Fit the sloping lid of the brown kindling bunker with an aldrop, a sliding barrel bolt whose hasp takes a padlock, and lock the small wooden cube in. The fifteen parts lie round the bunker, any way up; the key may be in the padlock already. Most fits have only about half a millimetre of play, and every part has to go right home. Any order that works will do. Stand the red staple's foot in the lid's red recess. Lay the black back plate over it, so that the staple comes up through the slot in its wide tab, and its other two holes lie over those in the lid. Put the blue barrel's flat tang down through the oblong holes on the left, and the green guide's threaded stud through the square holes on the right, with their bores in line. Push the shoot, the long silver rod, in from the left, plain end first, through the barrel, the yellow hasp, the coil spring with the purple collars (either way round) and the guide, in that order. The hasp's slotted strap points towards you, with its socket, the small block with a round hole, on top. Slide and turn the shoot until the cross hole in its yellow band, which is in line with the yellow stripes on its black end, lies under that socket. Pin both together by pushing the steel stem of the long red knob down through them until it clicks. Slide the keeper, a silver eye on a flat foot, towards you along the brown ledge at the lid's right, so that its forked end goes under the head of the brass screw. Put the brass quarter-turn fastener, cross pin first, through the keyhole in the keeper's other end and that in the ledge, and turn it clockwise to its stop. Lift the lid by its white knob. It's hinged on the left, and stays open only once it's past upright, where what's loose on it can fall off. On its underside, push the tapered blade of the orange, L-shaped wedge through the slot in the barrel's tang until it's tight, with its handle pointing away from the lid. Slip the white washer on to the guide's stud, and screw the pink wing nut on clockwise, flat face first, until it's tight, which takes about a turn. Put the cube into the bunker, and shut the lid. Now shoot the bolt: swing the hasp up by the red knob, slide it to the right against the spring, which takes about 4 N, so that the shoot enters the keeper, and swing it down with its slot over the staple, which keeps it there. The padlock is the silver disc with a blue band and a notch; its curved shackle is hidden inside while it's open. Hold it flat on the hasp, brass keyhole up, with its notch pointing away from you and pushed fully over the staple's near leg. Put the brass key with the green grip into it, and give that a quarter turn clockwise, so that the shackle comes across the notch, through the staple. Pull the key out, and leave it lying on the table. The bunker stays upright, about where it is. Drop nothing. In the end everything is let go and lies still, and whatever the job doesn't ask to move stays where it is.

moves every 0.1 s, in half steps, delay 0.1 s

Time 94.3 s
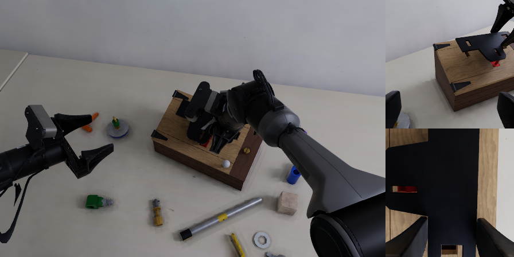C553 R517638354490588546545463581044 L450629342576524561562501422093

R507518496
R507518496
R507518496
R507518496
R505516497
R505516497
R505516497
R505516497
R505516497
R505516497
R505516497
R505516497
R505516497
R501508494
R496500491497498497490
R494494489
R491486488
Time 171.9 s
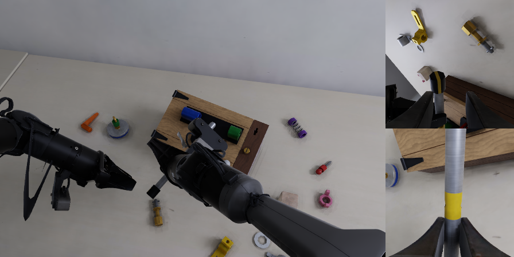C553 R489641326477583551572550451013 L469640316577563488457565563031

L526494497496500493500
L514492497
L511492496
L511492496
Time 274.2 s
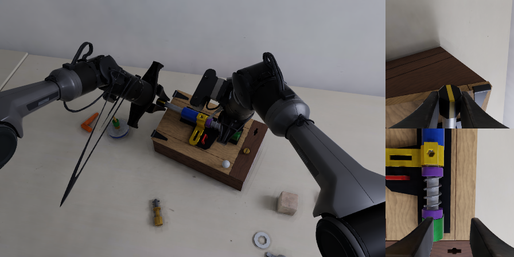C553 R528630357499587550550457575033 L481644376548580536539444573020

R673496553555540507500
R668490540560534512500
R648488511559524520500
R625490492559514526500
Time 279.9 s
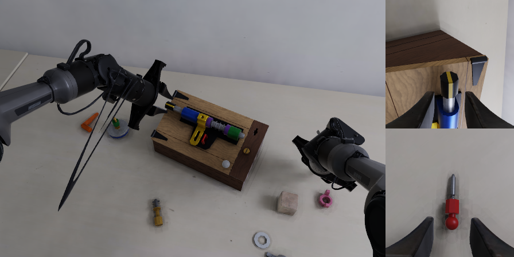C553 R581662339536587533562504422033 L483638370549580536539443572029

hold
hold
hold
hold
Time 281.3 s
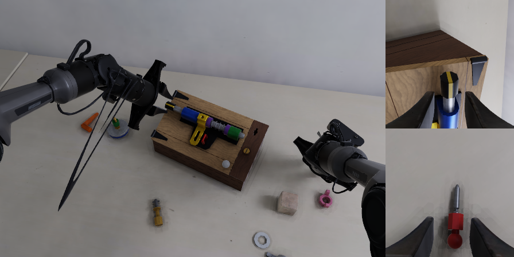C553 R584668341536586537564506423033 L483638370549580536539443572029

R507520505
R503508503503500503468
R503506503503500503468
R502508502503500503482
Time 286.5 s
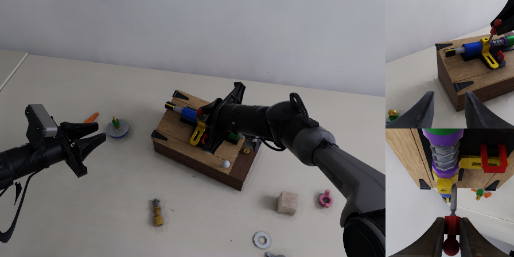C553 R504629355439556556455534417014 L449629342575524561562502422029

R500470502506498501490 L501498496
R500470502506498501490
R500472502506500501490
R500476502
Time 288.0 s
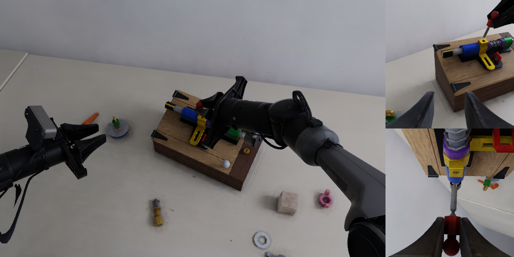C553 R504624356438552559452535420014 L450629342576524561562501422029

R493512495
R493512495
R493512495
R495512495
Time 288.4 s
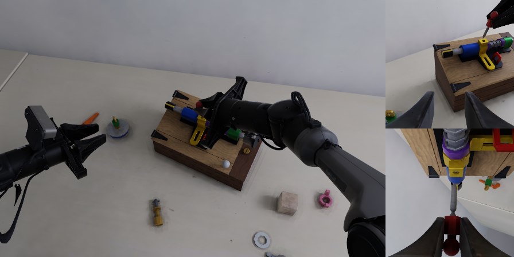C553 R503625356439552560451535420014 L450629342576524561562501422029

R497508497
R500506498
hold
hold
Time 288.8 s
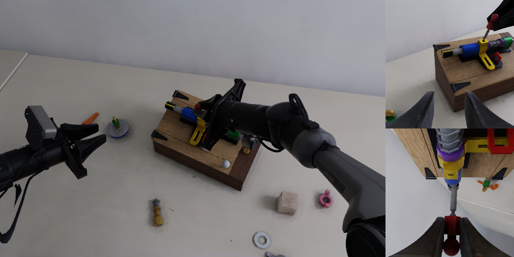C553 R503626355439552559451534420014 L450629342576524561562501422029

R500502502500500498490
R500502502499502496490
R502502502501502494490
R502500502501502494490
R503498503501502494490
R503496503501502494490
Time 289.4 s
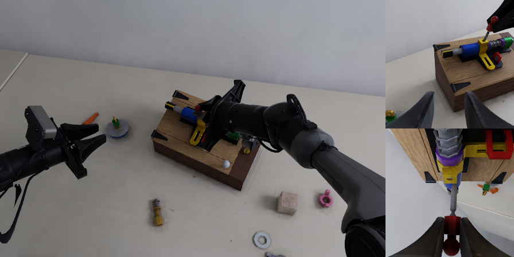C553 R503627355441554560451535420014 L450629342576524561562501422029

R503494503
R501490504
R501490504
R501490504
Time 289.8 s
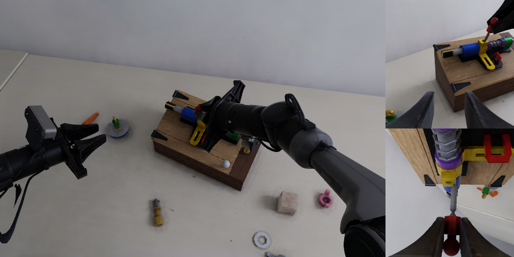C553 R503627355442556560451535420014 L449629342576524561562501422029

R501490504
R501490504
R500492502
R500494502
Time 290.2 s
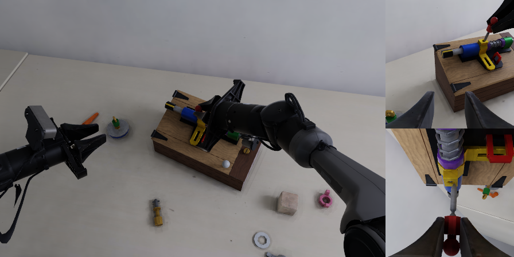C553 R503627355442556560452536420014 L449629342576524561562501422029

R500496500
R500496500
hold
hold
hold
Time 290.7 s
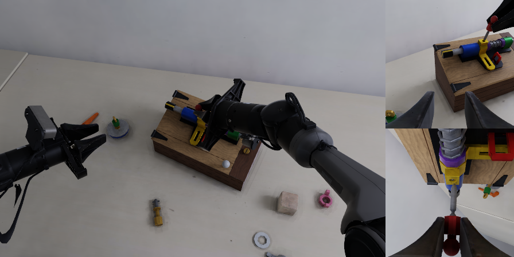C553 R503626355442555560452537420014 L449629342576524561562501422029

hold
R504500501
R509500502
R507502505
R505506503
R505508505
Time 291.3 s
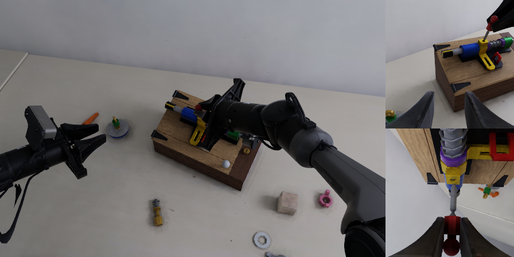C553 R503626355442555560453538420014 L449629342576524561562501422029

R507512505
R508516507
R508522507
R507522505
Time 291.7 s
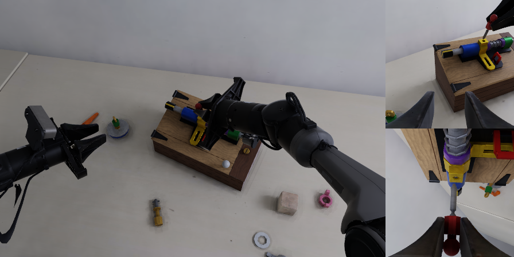C553 R503626356442554561453538421014 L449629342576524561562501422029

R507520505
R507518503
R507518503
R507516503
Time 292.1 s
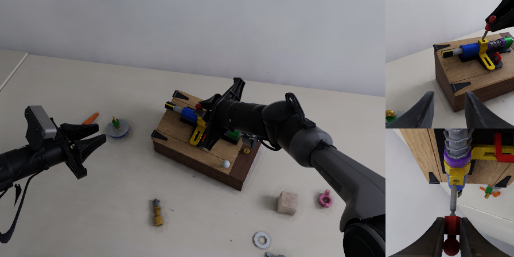C553 R503627356442554561453538421014 L449629342576524561562501422029

R506516501
R506514501
R504510501
R502508500
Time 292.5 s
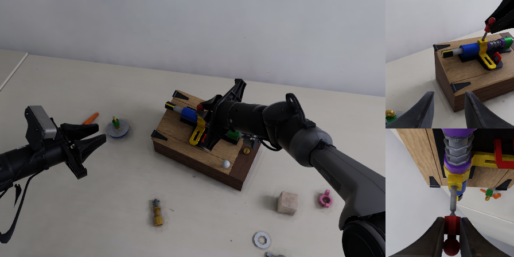C553 R504628357443555561452537421014 L449629342576524561562501422029

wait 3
R500504500
R500506502
R503512503
R503516505
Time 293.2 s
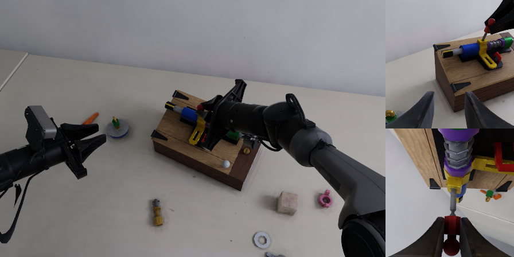C553 R504628357443555561452537421014 L449629342576524561562501422029

R503522505
R503526505
R506530507
R506536507
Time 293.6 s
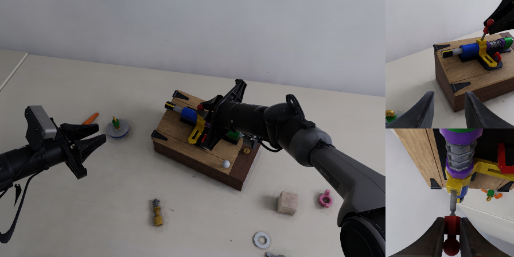C553 R504629358441553561452537421014 L449629342576524561562501422029

R506542507
R506546507
R506550507497502495490
R508554507495504495490
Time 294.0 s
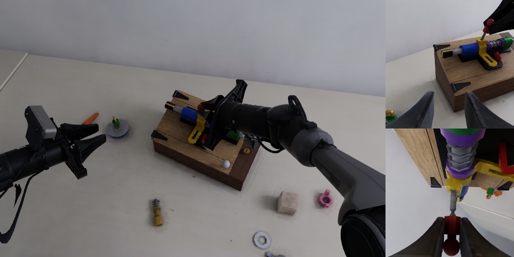C553 R504629358440551561452538421014 L449629342576524561562501422029

R509552506494504493490
R509552506492504493490
R509552506492504491490
R509552506492504491490
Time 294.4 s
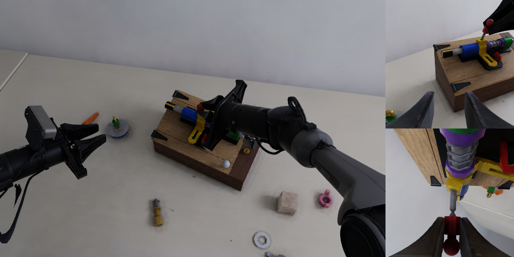C553 R504629358439550561452538421014 L449629342576524561562501422029

R509552506492504491490
R511552506492504491490
R511552506492504493490
R509552506492504491490
R509552506492504491490
R509552506492504491490
R511552506492504491490
R511552506492504491490
R509552506492504491490
R500500500500500500490
hold
R500506500
R502506502
R505516503
R507524503497502497490
R509532504497504495490
R509540504494504493490
R511548504494504493490
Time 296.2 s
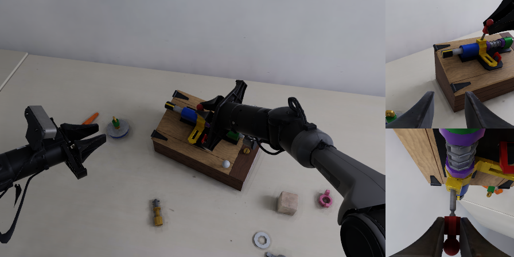C553 R504629358439550561452538421014 L449629342576524561562501422029

R513556505494504491490
R516564507492504490490
R518570506491506488490
R518570506489506488490
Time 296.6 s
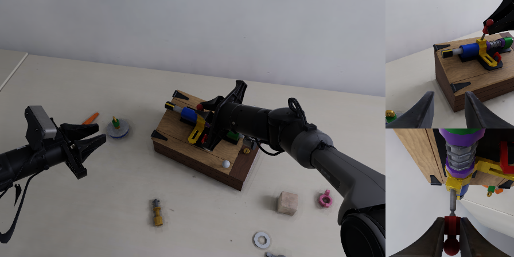C553 R504629358439549561452538421014 L449629342576524561562501422029

R518570506491506488490
R518568506490506490490
R518568506489506488490
R518568506489506488490
R518568506489506488490
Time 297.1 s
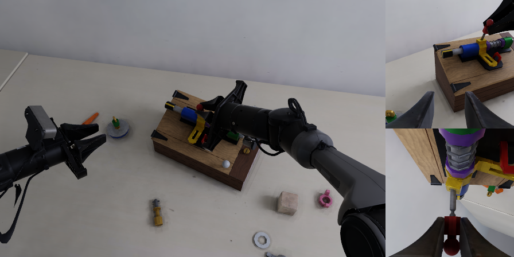C553 R504629358438549561451538421014 L449629342576524561562501422029

R518568506490506490490
R518568506490506490490
R518568506489506488490
R518568506491506488490
R518568506489506488490
R518568506489506488490
R518568506489506488490
R500500500500500500490
hold
R502508500
R502508502
R502508500498500500490
R501508496497500503490
R501510494495500505490
R501510494495498507490
R501512494495498505490
R501510494
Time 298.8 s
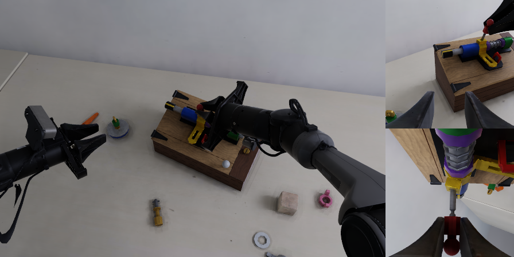C553 R504629358437548561450536421014 L449629342576524561562501422029

R499510494
R499510494
R499512494
R499510494
R499510496
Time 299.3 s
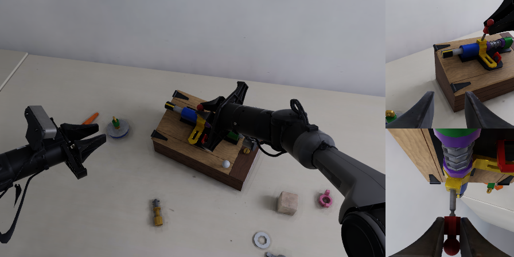C553 R504629357436548561450535420014 L449629342576524561562501422029

R500508498
hold
hold
R500496500
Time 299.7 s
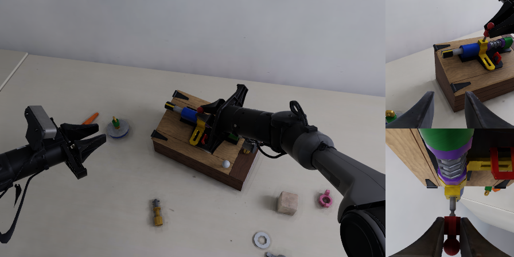C553 R504631357437549560450534420014 L449629342576524561562501422029

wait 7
R498502502
R499508504
R499510506
R501514506
R501512506
R501508504
R501508504
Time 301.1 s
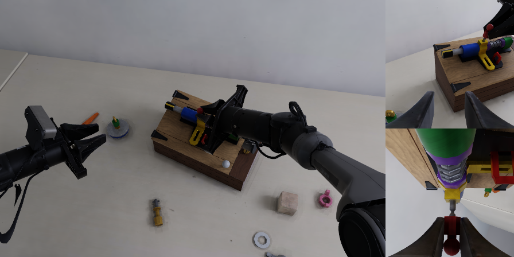C553 R504632357436549560451534420014 L449629342576524561562501422029

R501506504
R501506504
R501506504
R500504502
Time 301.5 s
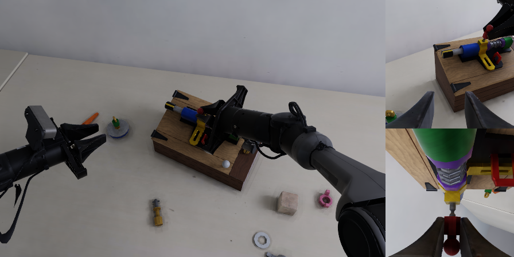C553 R504632358437549560451534420014 L449629342576524561562501422029

hold
hold
hold
hold
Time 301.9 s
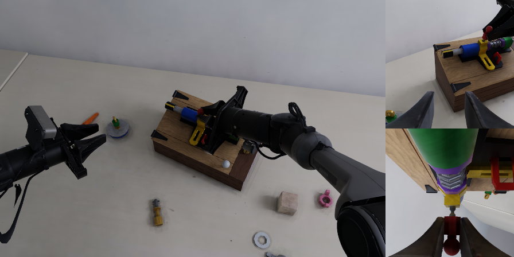C553 R505633358437549560450534420014 L449629342576524561562501422029

R501506504
R501514506
R503518505
R505518503
R502510502
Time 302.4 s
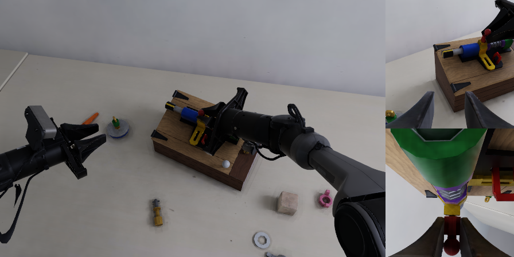C553 R505635359436549560450534420014 L449629342576524561562501422029

R502508500
R502508500
R502508500
R502508500
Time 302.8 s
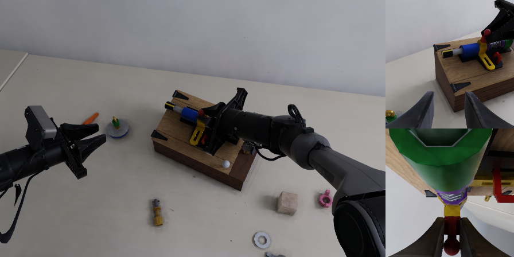C553 R505635359436548560451534420014 L449629342576524561562501422029

R502508500
R502506500
R502506500
R502506500
R502506500
R502506500
R502506500
R502506500
R502506500
R502506498
R502504498
R502504498
R500504498
R500504498
R500504498
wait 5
R495498497
R491492496500498500490
R493492497500498500514
R496492499500500500512
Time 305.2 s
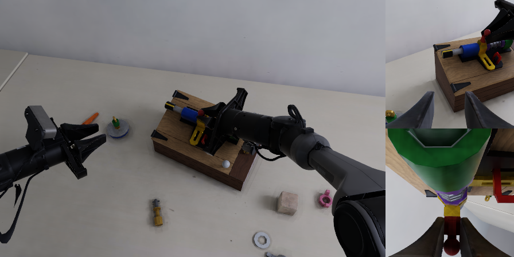C553 R505635358436548560451534420016 L449629342576524561562501422029

R496492499502500500509
R491472504505498503500
R491470504507498503500
R491470504505498503500
R505462495507498503500
R519456484505500503500
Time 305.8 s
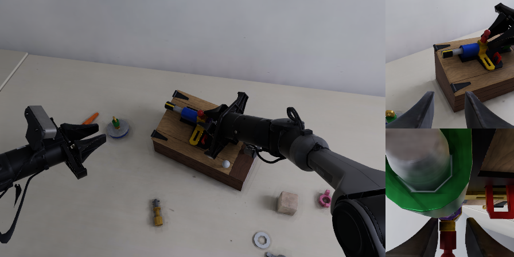C553 R506638358438551559450533420025 L449629342576524561562501422029

R524454478505500503500
R526456478505500503500
R526448468506494501500
R526438458505490497500
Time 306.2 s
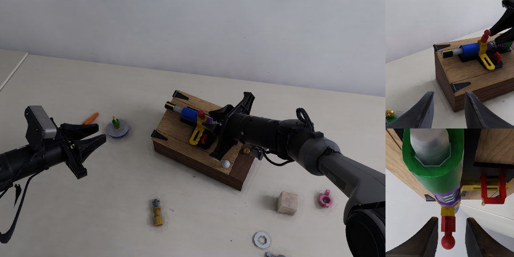C553 R510634354438551560450534420025 L449629342576524561562501422029

R514466411507464474500
R500502367508440451500
R506538337507424435520
R518554328505418429520
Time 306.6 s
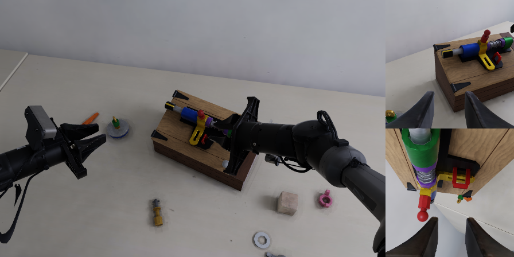C553 R512633336438564546480543412034 L449629342576524561562501422029

R542560332505416427510
R557558336503416428500
R580556346501418428500
R595552353499418429500
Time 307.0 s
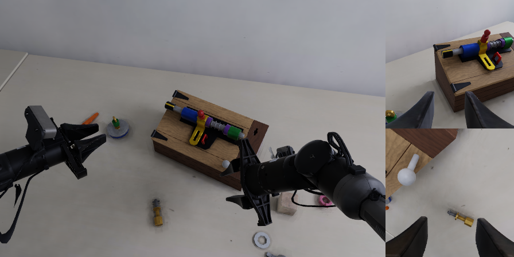C553 R521644309453586520538540416044 L449629342576524561562501422029

R612546366497422429500
R623540376495424428500
R614536402495434438500
R600534423495446448500
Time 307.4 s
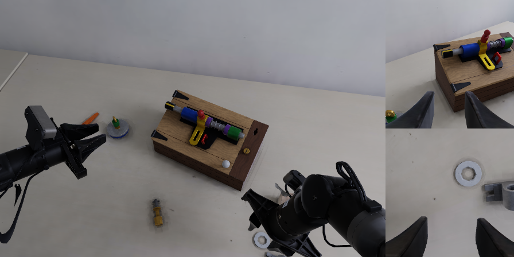C553 R539652288485599504579514440044 L449629342576524561562501422029

R563536458497466468500
R531538483501482484500
R510524500503492495500
R502512508
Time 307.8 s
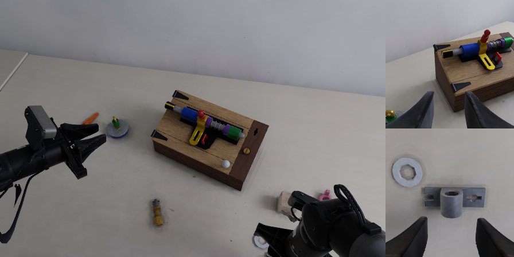C553 R547658282498600500587502452044 L449629342576524561562501422029

R499502506
R501498504
hold
hold
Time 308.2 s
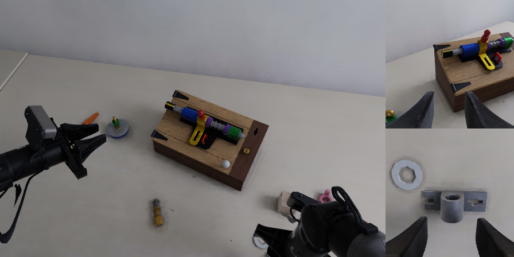C553 R547659282498600500588502452044 L449629342576524561562501422029

hold
hold
R499516504502500498500
R499532506
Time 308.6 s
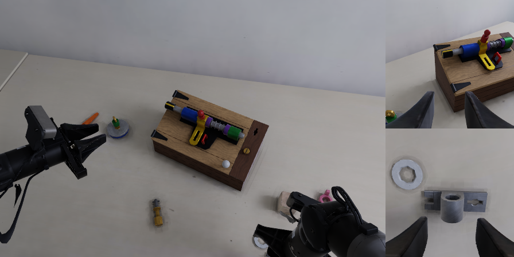C553 R547659282498600501588502453044 L449629342576524561562501422029

R499542504501502496500
R500544502
R500540502
R500536502
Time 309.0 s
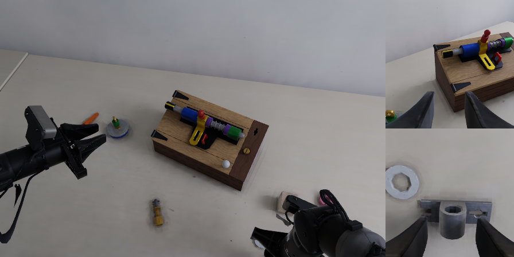C553 R547666283500600501588500453044 L449629342576524561562501422029

R498522500
R498512500
R500504498500502500460
R500502498500502500460
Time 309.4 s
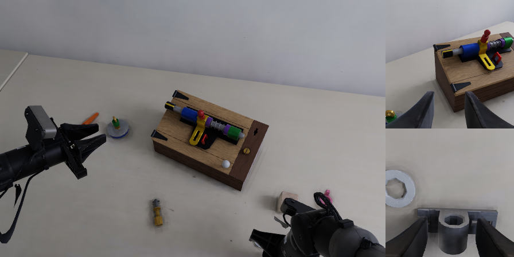C553 R547668283500600502588501453029 L449629342576524561562501422029

R500502498500502500471
R500502498500502500476
R500502498500502500476
R500502498500500500476
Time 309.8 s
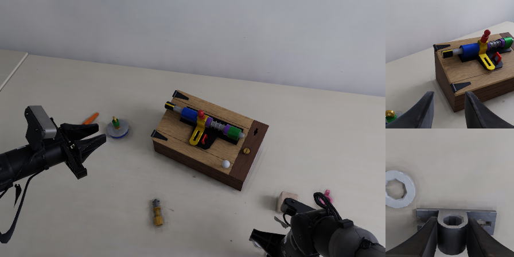C553 R547668283500600502588501453025 L449629342576524561562501422029

hold
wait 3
R500474498
R500446498
R494418540503472497490
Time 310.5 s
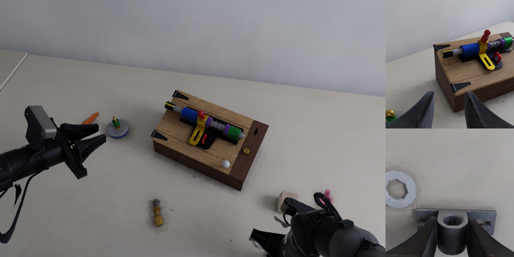C553 R547666283500600502588501453025 L449629342576524561562501422029

R490402586507444492490
R485400632514412487490
R483408649515396483490
R483418651513390475490
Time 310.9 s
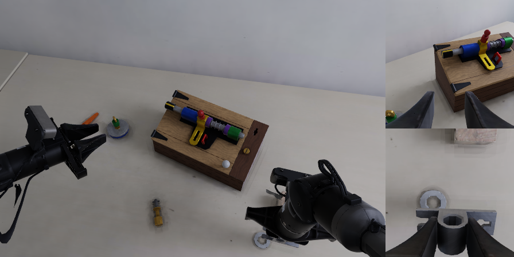C553 R544652301503600510599498489025 L449629342576524561562501422029

R485422648512388471490
R484424647511388467490
R486424644511390465490
R485430632509396463490
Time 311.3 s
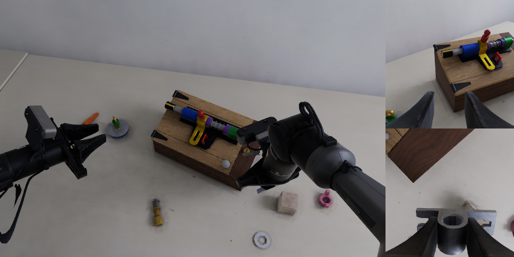C553 R541642326509597521586482548026 L449629342576524561562501422029

R487434621506404462490
R488454599505424466490
R489470582504440472490
R491494555503466483490
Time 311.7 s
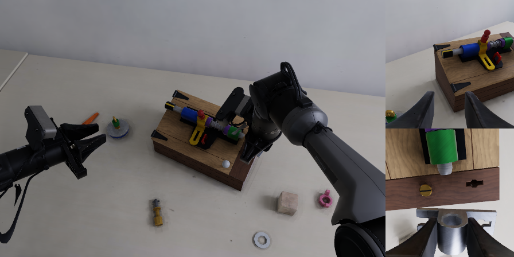C553 R538636344515595529551468580026 L449629342576524561562501422029

R491508537500482492490
R494510522501494496490
R494504520
R496492517
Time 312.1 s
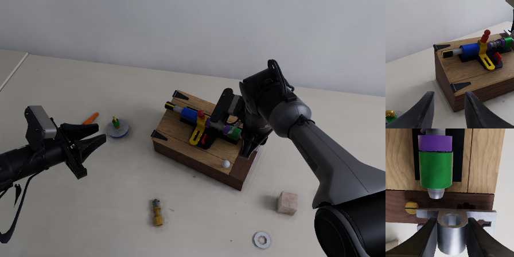C553 R537640348517595528544468584026 L449629342576524561562501422029

R497486515
R498484511
R498480511
R498480511
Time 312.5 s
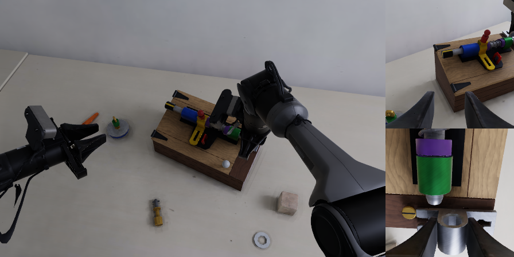C553 R537641348517595528543467584026 L449629342576524561562501422029

R498480511
R499484506
R499488504
R500492502
